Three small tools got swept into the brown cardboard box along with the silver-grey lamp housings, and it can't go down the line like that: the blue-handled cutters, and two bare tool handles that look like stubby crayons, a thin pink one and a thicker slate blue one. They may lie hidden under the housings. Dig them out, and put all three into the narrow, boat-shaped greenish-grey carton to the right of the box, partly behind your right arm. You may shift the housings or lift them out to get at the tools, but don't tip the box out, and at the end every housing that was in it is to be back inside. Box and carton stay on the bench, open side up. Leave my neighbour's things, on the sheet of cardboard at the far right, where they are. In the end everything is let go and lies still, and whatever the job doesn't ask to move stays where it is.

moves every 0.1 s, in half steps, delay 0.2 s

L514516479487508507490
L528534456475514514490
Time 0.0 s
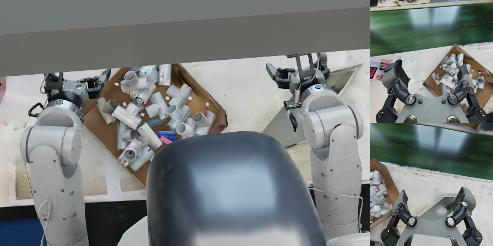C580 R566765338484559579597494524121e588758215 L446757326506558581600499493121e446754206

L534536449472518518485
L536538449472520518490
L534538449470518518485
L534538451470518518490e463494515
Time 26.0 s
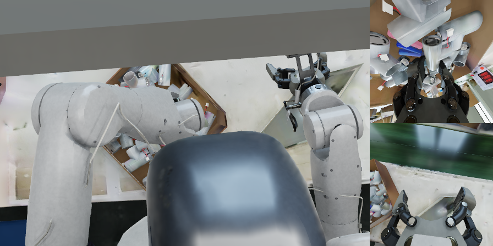C580 R566765338484559579597494524121e588758215 L479803299467594506410471468030e463678283

L499488508
L500498500
hold
hold
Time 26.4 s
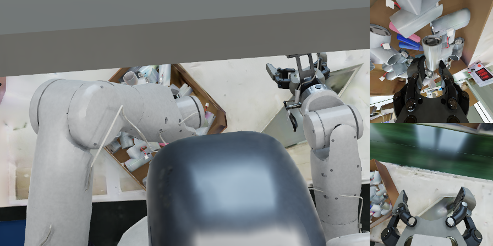C580 R566765338484559579597494524121e588758215 L479798299467594506410471467030e463670282

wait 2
L481482482504496498490
L461462463506490497490
L448464454506488499490
L449476458508488499490e477460490
L468514471504494498490e496500500
L485544491
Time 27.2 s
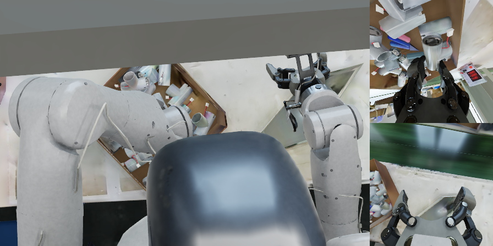C580 R566765338484559579597494524121e588758215 L472792292469595509412475460030e459665281

L496544498
L498528496
L500512498498500502514
L500506500498500502513
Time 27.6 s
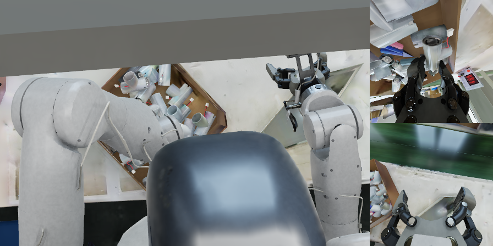C580 R566765338484559579597494524121e588758215 L469798290469595509413476458030e459668282

L500502500500500500509
hold
hold
hold
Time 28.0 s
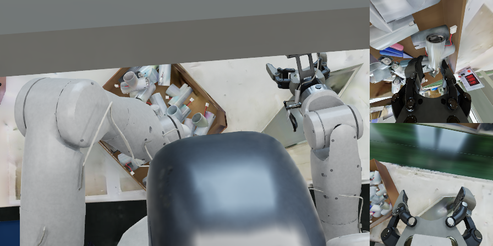C580 R566765338484559579597494524121e588758215 L469799290468594509413475458041e460668282

hold
L506478497
L514456495
L523450508501488492500
L525456518499476484500
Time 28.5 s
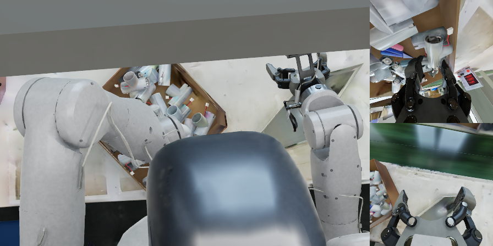C580 R566765338484559579597494524121e588758215 L470795289468594508413474458041e459666282

L513476515499484488500
L503490508
hold
hold
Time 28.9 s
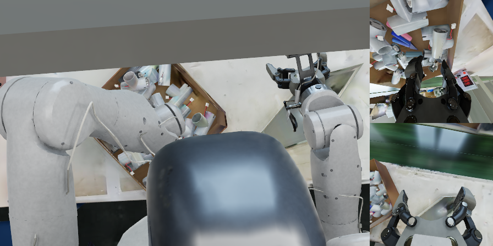C580 R566765338484559579597494524121e588758215 L473790290474597505416480450041e455661280

hold
L513502511500494498500e502504502
L539508533501482490500e501518506
L571512560499468482500e499534510
L590512576496456474500e497544512
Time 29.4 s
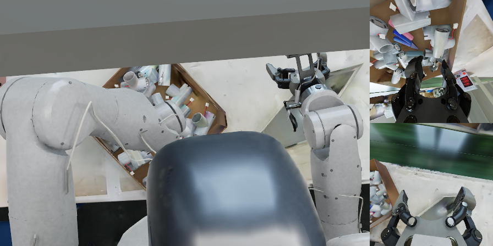C580 R566765338484559579597494524121e588758215 L476790293477597503419483445041e455663281

L595506584496454470500e495546510
L578500577496460472500e495542508
L552500552498474480500e498528506
L518500522499490494500e500514502
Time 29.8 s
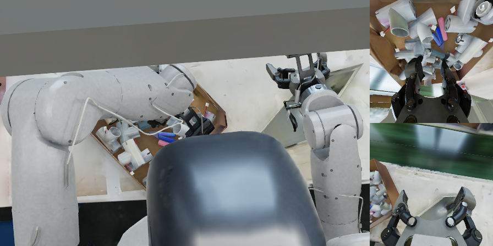C580 R566765338484559579597494524121e588758215 L493792308497600496437495423041e455669283

L504502502
hold
hold
hold
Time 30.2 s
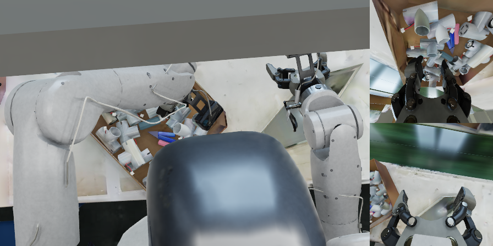C580 R566765338484559579597494524121e588758215 L495792311500600496440496420041e455673283

hold
L502530496
L502560496500502500500
L499554492
L499536494
L500526500
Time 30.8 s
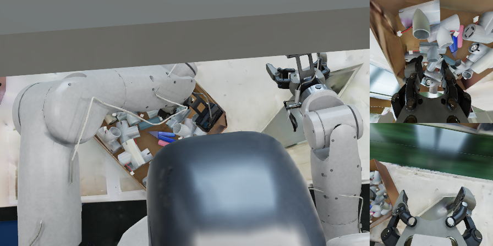C580 R566765338484559579597494524121e588758215 L496800310500600495439496421041e456678284

L500520498
L500512500
L500506500500502500477
L498502500500502500477e510494499
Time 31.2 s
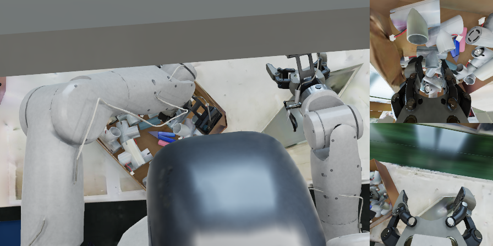C580 R566765338484559579597494524121e588758215 L496803310500600495440496420041e457681284

L500502500500500500486e508494499
L498502500502500500486
L500500500500500500486
L498490504
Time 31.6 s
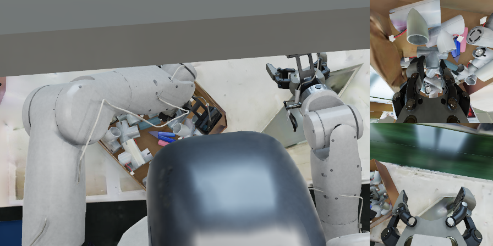C580 R566765338484559579597494524121e588758215 L496804311500600496439496421033e458681284

L493478507
L495442510
L498410506
L501436508
